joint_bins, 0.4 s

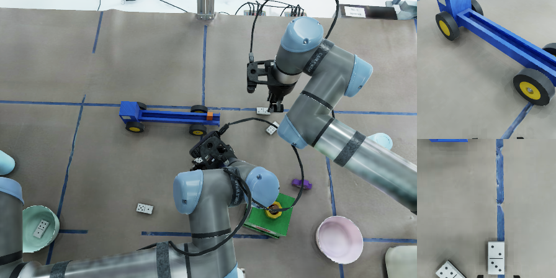R joints 45 -49 74 -81 119 -35, 594 -218 54, 0 -1 -100, 100 -2 0, 35. L joints -15 -151 -71 -73 -70 -126, 416 -6 39, 41 39 -82, 69 -72 0, 44. Camera 195 -22 807, 35 0 -94, 2 -100 1

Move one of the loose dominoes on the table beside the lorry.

128 128 128 128 128 128 99 128 128 130 126 128 128 8
